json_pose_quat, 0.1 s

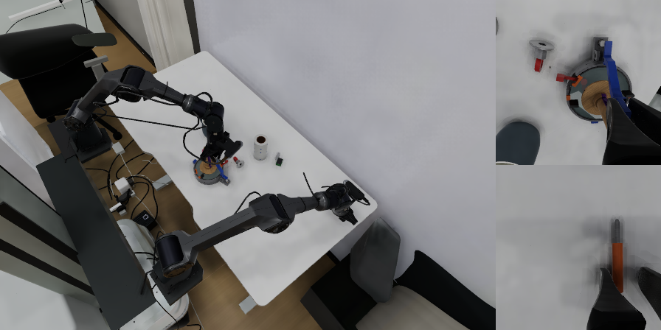R 582 -445 15, 36 -1 -93, -1 -100 1, 33. L 319 -23 131, -9 -1 -100, -95 -29 9, 13. Camera -2 -611 1095, 34 43 -84, 78 -62 0
{"right": {"position": [0.582, -0.445, 0.015], "rotation": [0.005, 0.983, -0.006, 0.181], "gripper": 0.033}, "left": {"position": [0.319, -0.023, 0.131], "rotation": [0.033, 0.801, -0.596, -0.034], "gripper": 0.013}}

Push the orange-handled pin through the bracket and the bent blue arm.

{"right": {"position": [0.581, -0.439, 0.012], "rotation": [0.001, 0.985, -0.007, 0.174], "gripper": 0.034}, "left": {"rotation": [0.032, 0.801, -0.597, -0.034], "gripper": 0.000}}
